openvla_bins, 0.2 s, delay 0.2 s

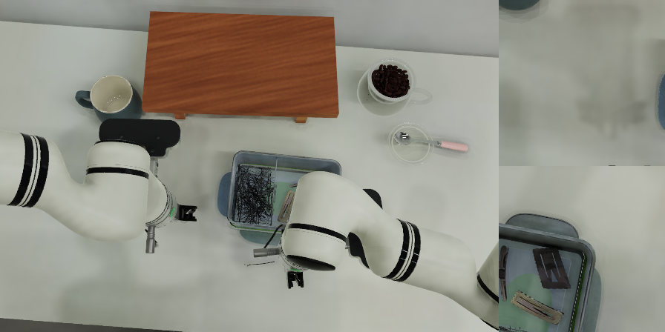R 65 158 748, -1 30 95, 10 95 -30, 18. L -125 84 740, 0 21 98, 100 1 0, 24. Camera 851, 2 -30 -95

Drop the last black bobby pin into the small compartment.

112 128 128 128 129 129 73 126 129 128 128 128 128 100
